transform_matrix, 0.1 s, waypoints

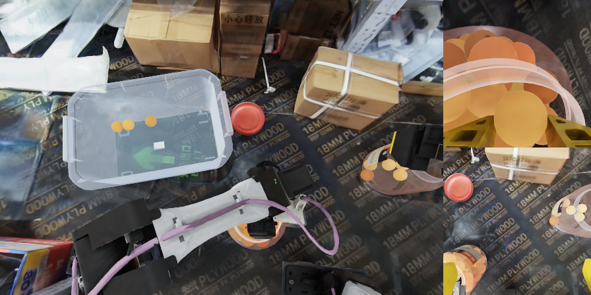R 276 -322 481, 45 -2 -89, -2 -100 1, 94. L 130 -103 200, -33 -18 -93, -94 -6 35, 38. Camera 142 0 844, 26 3 -96, 10 -100 0
right matrix: 0.891 -0.021 0.453 0.276 -0.015 -1.000 -0.016 -0.322 0.454 0.007 -0.891 0.481; gripper: 0.094
left matrix: 0.119 -0.936 -0.331 0.130 -0.981 -0.060 -0.183 -0.103 0.152 0.346 -0.926 0.200; gripper: 0.038

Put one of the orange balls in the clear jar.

right matrix: 0.891 -0.021 0.454 0.276 -0.015 -1.000 -0.016 -0.322 0.454 0.008 -0.891 0.481
left matrix: 0.118 -0.938 -0.327 0.131 -0.981 -0.059 -0.184 -0.104 0.153 0.343 -0.927 0.201; gripper: 0.046
